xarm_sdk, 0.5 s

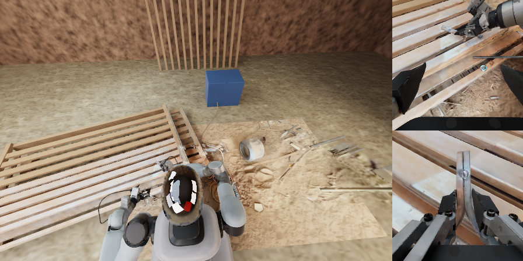R 559 258 260, 51 60 -61, 77 -64 1, 20. L 302 327 436, 78 -23 -58, -28 -96 0, 92. Camera -100 -35 1562, 63 -4 -77, -7 -100 -1
right.set_servo_cartesian([559.1, 258.4, 259.9, 179.1, -52.1, 51.2])
right.set_gripper_position(183)
left.set_servo_cartesian([301.9, 326.8, 436.3, 179.7, -54.7, -16.0])
left.set_gripper_position(850)

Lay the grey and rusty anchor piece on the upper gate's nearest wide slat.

right.set_servo_cartesian([559.5, 258.7, 252.0, 180.1, -52.1, 50.0])
right.set_gripper_position(287)
